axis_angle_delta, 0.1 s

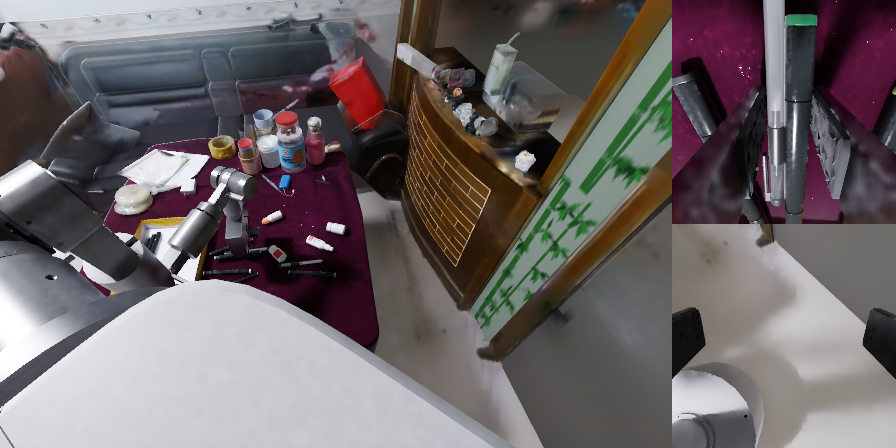R 361 -370 52, 43 1 -90, -2 -100 -1, 94. L 393 633 24, 0 1 -100, -71 -70 -1, 23. Base. Head 34 49. Camera 50 36 870, 54 38 -75, 57 -82 -1

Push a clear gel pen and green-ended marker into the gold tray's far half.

right position: 0.0 0.0 0.0
left position: -0.1 0.0 1.0; rotation: -0.29 0.95 -0.13 0.2; gripper: 1.5
base: 0.0 0.0 0.0
